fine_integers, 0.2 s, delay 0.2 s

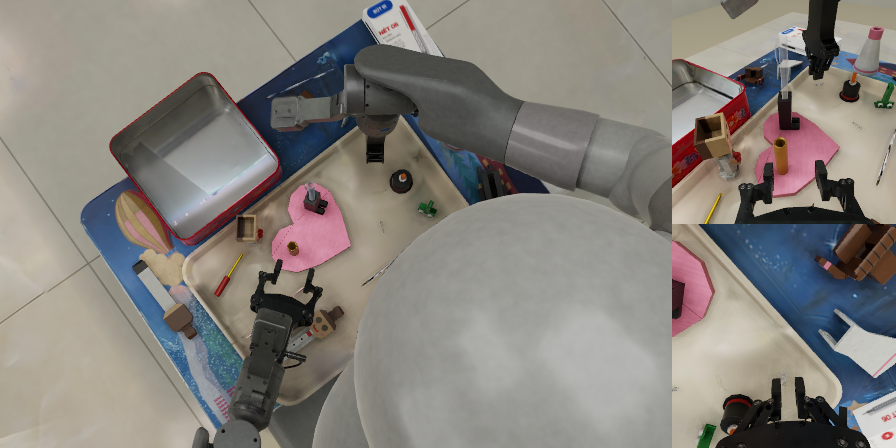R 332 -156 34, 1 -1 -100, 82 -58 1, 13. L 235 56 60, 59 -73 -35, -78 -62 0, 40. Camera 107 74 1241, 13 -9 -99, -59 -81 0
33214,-15646,3367,27776,14409,58,1277,23519,5617,6047,20169,-9704,14055,3977

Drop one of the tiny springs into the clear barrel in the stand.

33016,-15331,2110,27941,14380,31,1240,23525,5616,6053,20158,-9707,14051,3994
